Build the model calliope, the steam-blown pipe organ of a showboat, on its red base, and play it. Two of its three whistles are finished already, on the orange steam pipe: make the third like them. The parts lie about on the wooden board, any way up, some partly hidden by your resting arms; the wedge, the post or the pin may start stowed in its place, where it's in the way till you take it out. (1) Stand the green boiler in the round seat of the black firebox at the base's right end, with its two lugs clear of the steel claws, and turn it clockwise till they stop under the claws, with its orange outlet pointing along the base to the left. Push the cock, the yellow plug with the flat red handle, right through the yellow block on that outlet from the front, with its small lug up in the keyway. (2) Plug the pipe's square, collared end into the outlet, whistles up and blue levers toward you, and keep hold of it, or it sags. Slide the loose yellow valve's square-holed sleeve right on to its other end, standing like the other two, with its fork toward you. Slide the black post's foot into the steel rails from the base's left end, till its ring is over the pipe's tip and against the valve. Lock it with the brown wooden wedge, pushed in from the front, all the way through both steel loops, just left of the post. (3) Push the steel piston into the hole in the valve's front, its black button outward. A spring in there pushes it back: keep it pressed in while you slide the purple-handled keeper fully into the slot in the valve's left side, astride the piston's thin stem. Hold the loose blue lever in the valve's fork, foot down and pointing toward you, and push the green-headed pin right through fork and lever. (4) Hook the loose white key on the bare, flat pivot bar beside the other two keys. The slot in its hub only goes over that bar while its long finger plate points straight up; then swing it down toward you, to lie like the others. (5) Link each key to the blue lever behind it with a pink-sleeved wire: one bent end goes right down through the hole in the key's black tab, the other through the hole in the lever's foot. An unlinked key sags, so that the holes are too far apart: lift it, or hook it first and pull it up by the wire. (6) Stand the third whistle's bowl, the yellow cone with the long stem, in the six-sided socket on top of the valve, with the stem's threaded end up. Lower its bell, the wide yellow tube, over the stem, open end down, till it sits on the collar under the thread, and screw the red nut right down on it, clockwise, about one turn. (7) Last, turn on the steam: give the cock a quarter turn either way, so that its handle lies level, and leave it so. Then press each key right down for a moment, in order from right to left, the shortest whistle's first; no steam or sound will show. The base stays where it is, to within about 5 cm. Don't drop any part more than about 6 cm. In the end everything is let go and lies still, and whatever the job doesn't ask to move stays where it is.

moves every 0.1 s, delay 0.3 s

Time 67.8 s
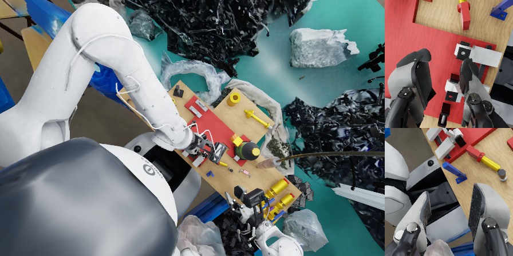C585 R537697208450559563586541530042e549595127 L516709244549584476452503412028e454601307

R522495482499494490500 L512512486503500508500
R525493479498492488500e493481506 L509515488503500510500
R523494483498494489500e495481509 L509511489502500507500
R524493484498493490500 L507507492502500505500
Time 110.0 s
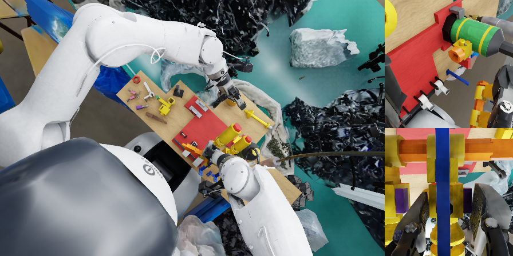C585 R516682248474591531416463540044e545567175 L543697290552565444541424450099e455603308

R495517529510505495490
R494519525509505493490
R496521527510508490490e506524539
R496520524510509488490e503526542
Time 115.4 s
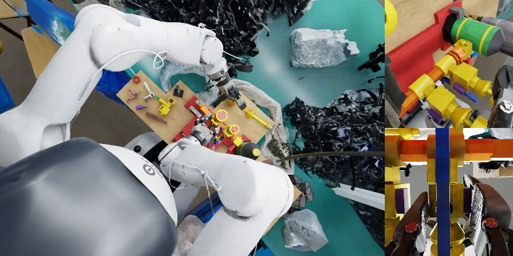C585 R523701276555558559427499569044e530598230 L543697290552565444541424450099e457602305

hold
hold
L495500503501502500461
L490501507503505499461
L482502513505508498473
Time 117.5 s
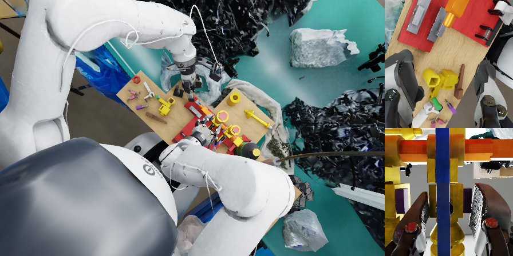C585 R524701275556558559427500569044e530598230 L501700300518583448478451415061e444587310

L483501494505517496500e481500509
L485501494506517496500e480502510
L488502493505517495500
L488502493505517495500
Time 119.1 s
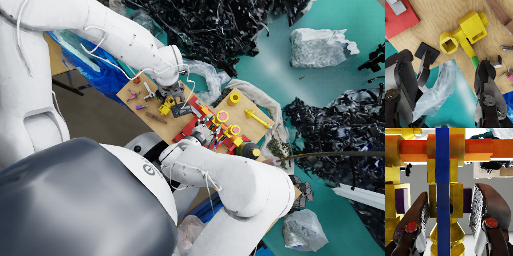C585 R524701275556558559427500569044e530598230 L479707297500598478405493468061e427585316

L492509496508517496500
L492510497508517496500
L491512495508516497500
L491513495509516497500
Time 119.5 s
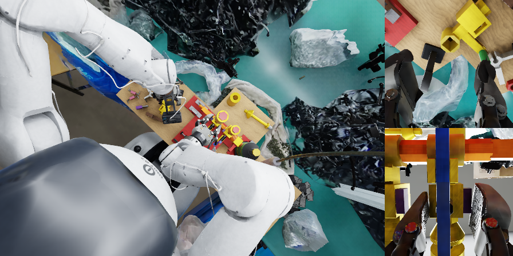C585 R524701275556558559427500569044e530598230 L477710296504599490400503491061e427585316

L491513494509516498500
L490514493509516498500
L491515492509517498500
L489516491508517499500
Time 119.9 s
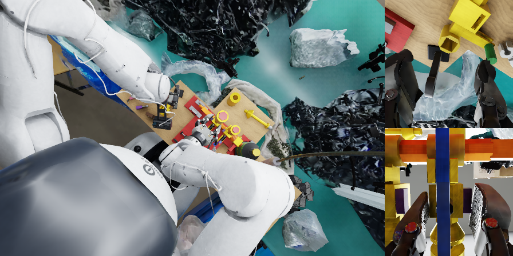C585 R524701275556558559427500569044e530598230 L474714296508600503402508515061e430586316

L490515491508515500500
L490514492507513501500
L493511492505510500500
L494509494504508500500
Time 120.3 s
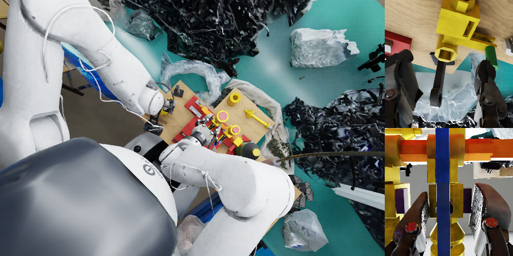C585 R524701275556558559427500569044e530598230 L472720294514598514408507539061e437589314

L494508494503507501500
L495508495503506501500
L496506495503506500500
L495506495503506501500
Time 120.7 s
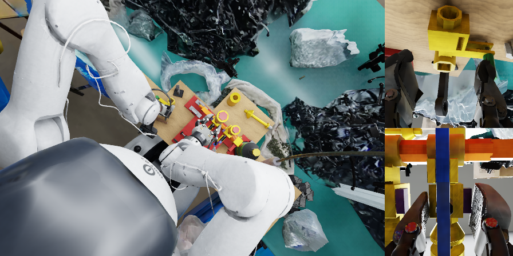C585 R524701275556558559427500569044e530598230 L470724293516597520415504552061e443592313

L495507495502505501500
L496505496501503501500
L498502497
hold
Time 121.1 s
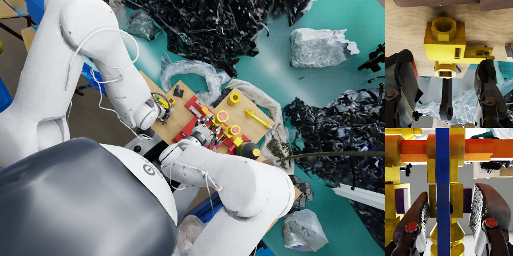C585 R524701275556558559427500569044e530598230 L469726291518596524419500559061e447595311

hold
hold
L501508498
L501514497498499501500
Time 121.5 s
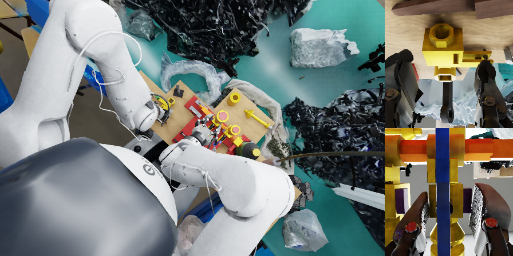C585 R524701275556558559427500569044e530598230 L468727291517596524420499560061e448597311

L501513498
L502510500
L502509501
L501509501
L500509502
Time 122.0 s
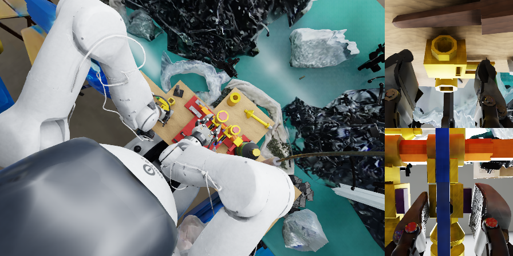C585 R524701275556558559427500569044e530598230 L468731290516596523419500559061e449600311

L500508502
L501508502e508503495
L501507501e509501493
L500504501
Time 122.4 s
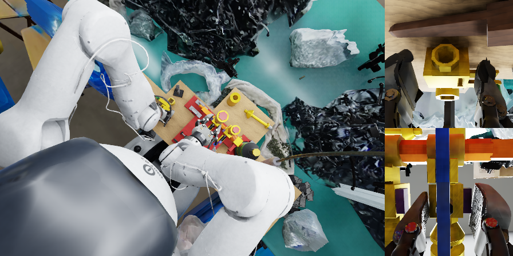C585 R524701275556558559427500569044e530598230 L469734291516596522419500559061e451603311

L499501501
hold
hold
L499500501500500501460
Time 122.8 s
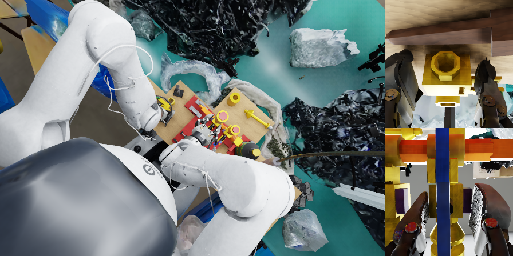C585 R524701275556558559427500569044e530598230 L469736291516596522420500559061e453604309

L499500501500500501460
L500500501500500500460
L500500501500500500460
L500500501500500500460
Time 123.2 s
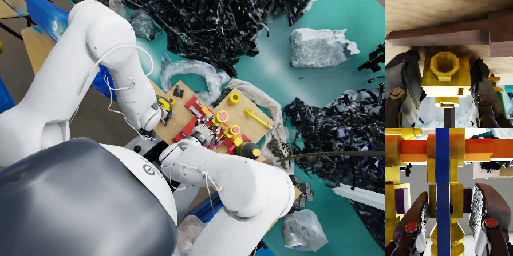C585 R524701275556558559427500569044e530598230 L469736291516596522420499559047e453603309

L500500501500500500460
hold
hold
hold
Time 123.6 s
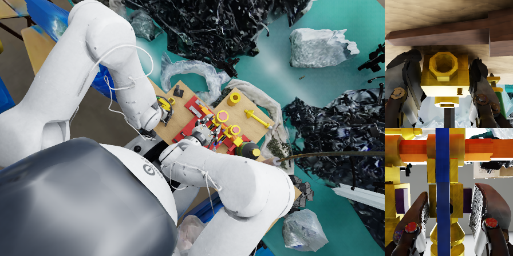C585 R524701275556558559427500569044e530598230 L469736291515596522420499559046e453603309

hold
L500493501
L500486501
L500482499
L501482498
L502483496497498499490
L502484495495497499490
L502479493492495499490
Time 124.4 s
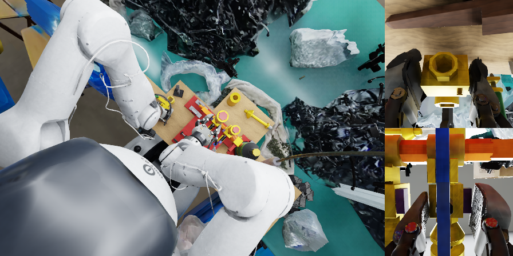C585 R524701275556558559427500569044e530598230 L469731292515596522419499559046e451598309

L502474491489493499490
L505468491487491498490
L506465491485490497490
L508465492484489497490
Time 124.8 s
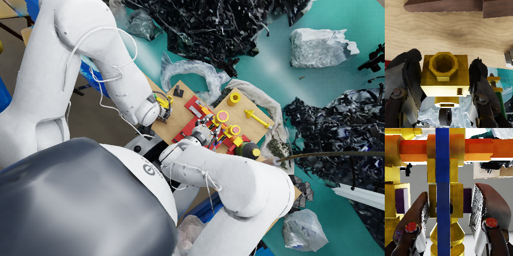C585 R524701275556558559427500569044e530598230 L468724289514598514416504554046e445591311

L507468493484489498490
L508471495485489498490
L508472497485488498490
L509475498485488498490e464498505
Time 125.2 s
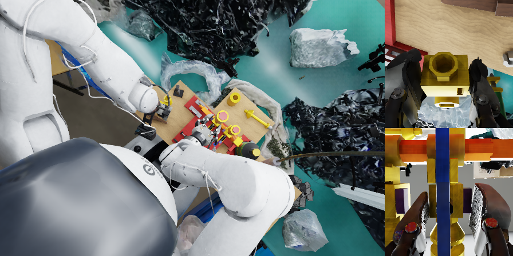C585 R524701275556558559427500569044e530598230 L470711285515599494409517539046e429580313

L510477498484489498490
L512480498484489497490
L513482500485489497490
L512485501484489498490
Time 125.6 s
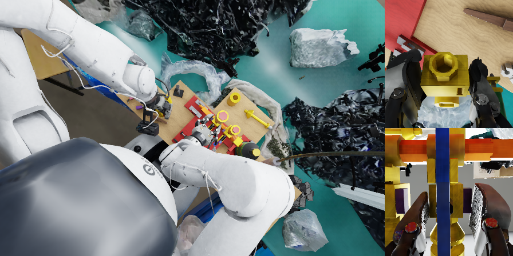C585 R524701275556558559427500569044e530598230 L472701282519595474405525519046e416577314

L513487501484489499490
L513490502484488499490
L514492502484489499490
L515494503484489498490
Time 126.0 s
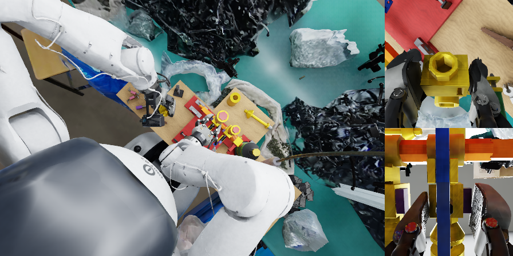C585 R524701275556558559427500569044e530598230 L477694282528586456404530498046e407580316

L516496504484489498490
L517499505483489498490
L518501506483489499490
L519504507484489499490
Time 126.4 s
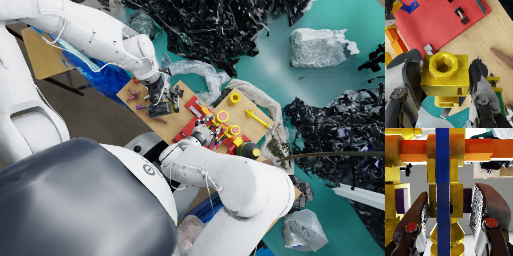C585 R524701275556558559427500569044e530598230 L482691282537573443407528476046e405586319

L520505507484489499490
L521508508483489498490
L521510508483490498490
L521513509485490499490
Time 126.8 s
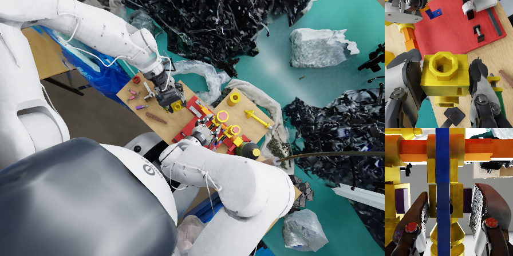C585 R524701275556558559427500569044e530598230 L490691285548558434413521455046e408594322

L519513508487491500490
L514511506490494499490
L512508504492496499490
L511507503493496500490e518510499
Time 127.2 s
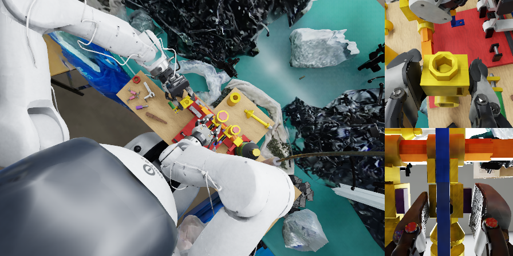C585 R524701275556558559427500569044e530598230 L498695289560541431422511439046e413605325

L509505502494496499490e519506498
L506506502496498500490
L504506502497499500490
L505504502496498500490
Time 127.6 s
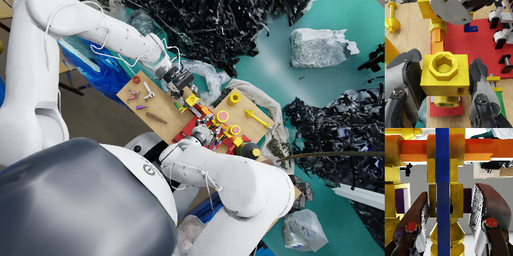C585 R524701275556558559427500569044e530598230 L503697291565533432427505432046e418611325

L506503501496498500490e514504497
L507503501496498499490e517502497
L504504500
L502503500
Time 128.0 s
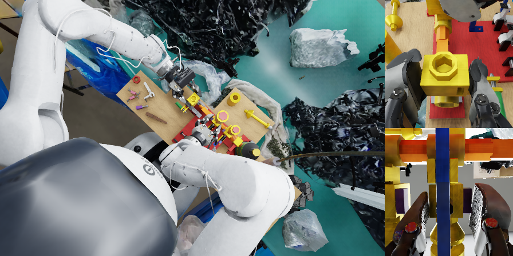C585 R524701275556558559427500569044e530598230 L504700293567529432429501430046e422613324

hold
L501499499
L501499498
L501499498
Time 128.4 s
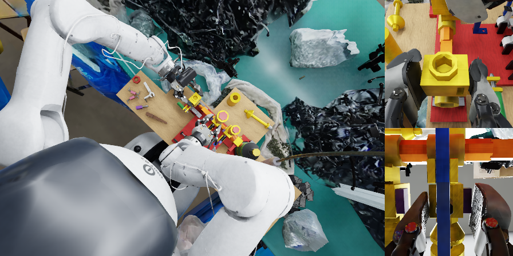C585 R524701275556558559427500569044e530598230 L506701293568527432430500429046e426614324

L501499498
L501499498
L501499498
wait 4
L502499499
L504499497
L505499495499500500490
L505498495e512496497
L504499496e514494496
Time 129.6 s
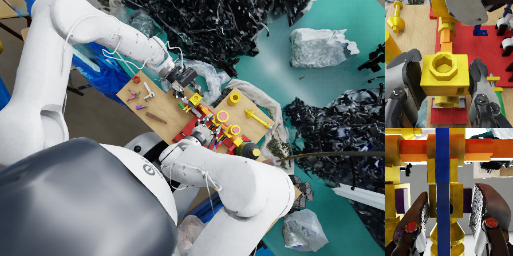C585 R524701275556558559427500569044e530598230 L506700293568527432430500429046e426614323

L503500496
L503500497
L504499497500500499490
L504499498
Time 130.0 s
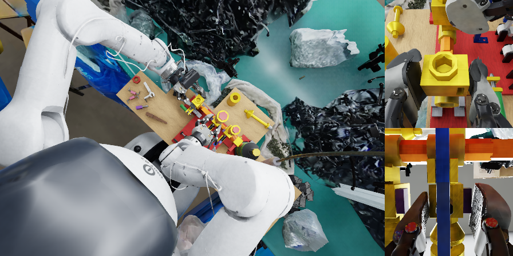C585 R524701275556558559427500569044e530598230 L509700291569526432430499429046e430613322

L503500498e512496496
L502500499e514495495
L501501499
L501501499
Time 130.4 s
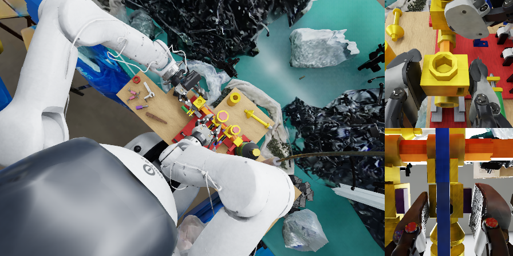C585 R524701275556558559427500569044e530598230 L510699289569525432430499429046e431613322

L501501499
L502500498
L503500497e510496496
L502500497e509496496
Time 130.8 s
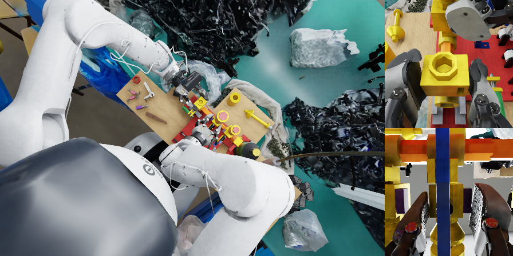C585 R524701275556558559427500569044e530598230 L511699289569525432430499429046e435612321

hold
hold
hold
L501500498
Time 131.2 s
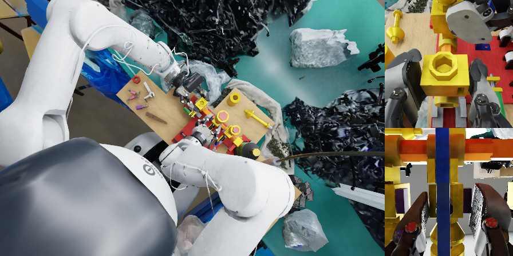C585 R524701275556558559427500569044e530598230 L512700288569525432430500429046e437611320

L504500496499500501490
L505500495
L506500495
L505499496
L503500497e507499497
L502500497e507499497
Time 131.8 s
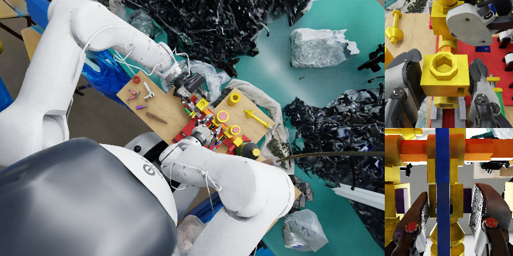C585 R524701275556558559427500569044e530598230 L513700287569525432430498429046e438611319

L502500497
L502500498
L502500498
L502500498
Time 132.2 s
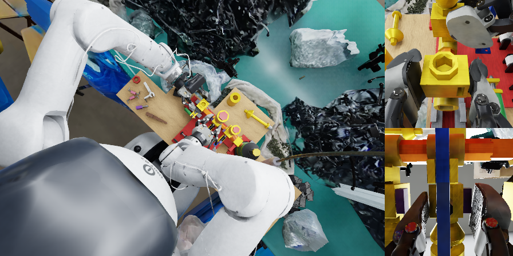C585 R524701275556558559427500569044e530598230 L513700287569525432430498429046e439611319

L502500498
L502500498
L502500498
L502500498
L502500498
L502500498
L500500500498500500490
L499500501497500499490
L498500502497500499490
L497500503497500499490
L497501504497500498490
L497501505
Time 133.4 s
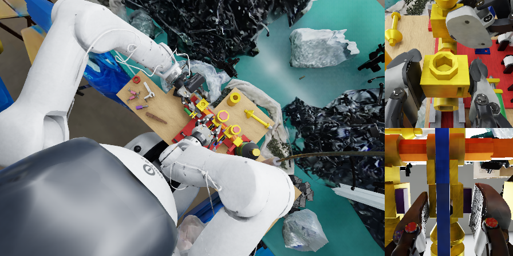C585 R524701275556558559427500569044e530598230 L513699287569523431430497429046e439612319

L498501504e502502499
L499501503
R502501500 L499502502
R502501500 L499501502
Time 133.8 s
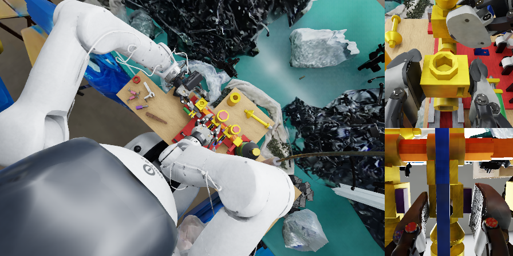C585 R523701275555558559427499569044e530598230 L512699288569519430430496429046e439614319

R502501500 L499501502
L499501502
L500501502
hold
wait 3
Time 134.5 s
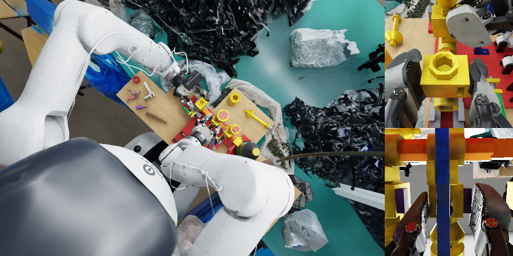C585 R524701276555558559427499569044e530598230 L512699288569519431430496429046e439614319

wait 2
L501500498
L503499496499499500490
L504499495
L503499496
L502498496
L502498496
L502499496
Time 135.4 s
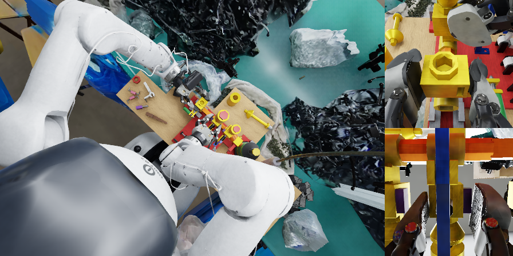C585 R524701275556558559427500569044e530598230 L512700288570520431431496428046e439614319

L502499496
L502498496
L502498496
L502499496
L502499496
L502499497
L502499497
L502499496
L502499496
L501499498
L499499499
L498500500
L497500501
L498500501
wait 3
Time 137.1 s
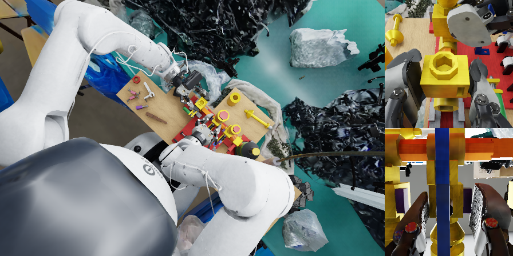C585 R524701275556558559427499569044e530598230 L512700288570519431430496428046e439614319

L501500498
L504500496
L504500495
L503499496
L503499496
L503499496
L503499496
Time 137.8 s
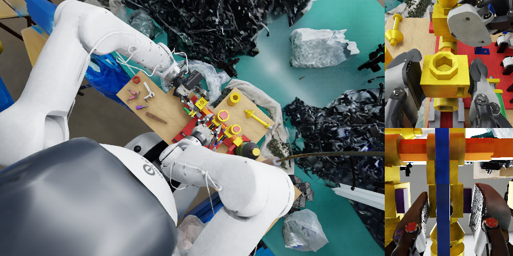C585 R524701275556558559427500569044e530598230 L512700288570519431431495428046e439614319

L503499496
L502499496
L502499496
L502499496
L502499496
L502499496
L502499497
L502499497
L502499497
L502499497
L501499497
L501499497
L501499497
L501499497
L501499497
L501499498
L501499498
L501499498
L501499498
L501499498
L501499498
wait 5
L501499498
L502500497
L502500497
L502499497
L501500498
L501500498
L501500498
L501500498
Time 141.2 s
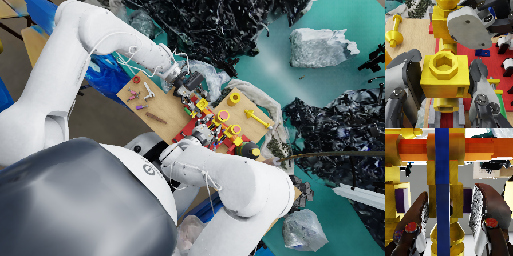C585 R524701275556558559427500569044e530598230 L513700287570519431431496428046e440614319

L501500498
L501500498
L501500498
L501500498
L501500498
L501500498
L501500498
L503500497
L504500495
L503500496
L503500496
L502500497
L502500497
L502500497
L502500497
L502500497
L502500497
L502500497
L502500497
L502500497
L502500497
L502500497
L500500498499500499490
L499500500498500499490
L498500501497499498490
L496500503497499499490
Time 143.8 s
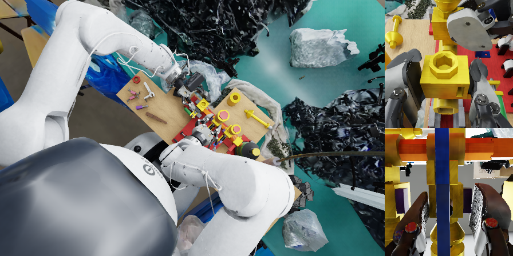C585 R524701275556558559427500569044e530598230 L513700287570519431431496428046e440615319

L495500504498499499490
L495500505498499499490
L496501504
L497501503
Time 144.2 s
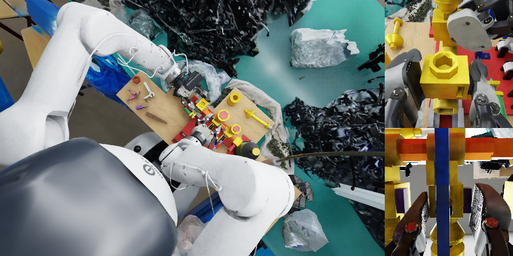C585 R524701275556558559427499569044e530598230 L513699287571516431431495428046e439616319

L498501503
L498501503
L498501503
L498501502
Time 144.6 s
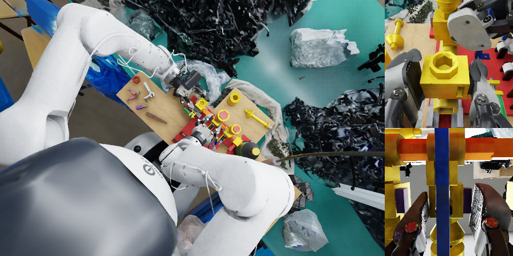C585 R524701275556558559427499569044e530598230 L512699288572514432432495427046e439617319

L498501502
L498501502
L498501502
L498501502
L498500502
L498500502
L499501502
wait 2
L501500499
L503500496
L504500495501501500490
L503500495
L503500496
L502500497
L502500497
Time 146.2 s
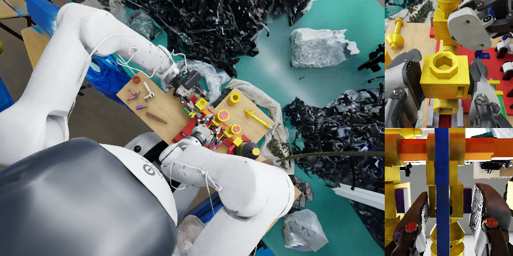C585 R524701275556558559427500569044e530598230 L512699288572514432432495427046e439617319

L502500497
L502500497
L502500497
L502500497
L502500497
L502500497
L502500497
L502500497
L502500497
L502500496
L503500496
L503500496
L503500496
L502500496
L502500496
L502500496
L502500496
L502500496
L502500496
L502500496
L502500496
L502500496
L502500496
L502500496
L501500498
L500500499
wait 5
L500499499
hold
L499499499
L499498499
L499498499498500499490
L499498499497499497490
L500499498497499497490
L502499496
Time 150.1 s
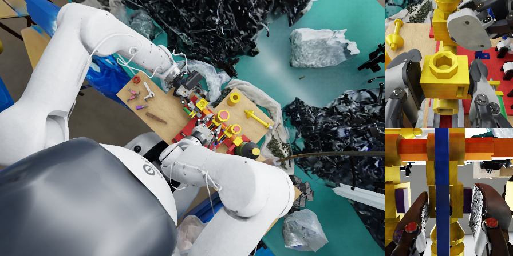C585 R524701275556558559427500569044e530598230 L512699287571514431431495428046e439617319

L503499495
L504498494
L504498494
L504498494
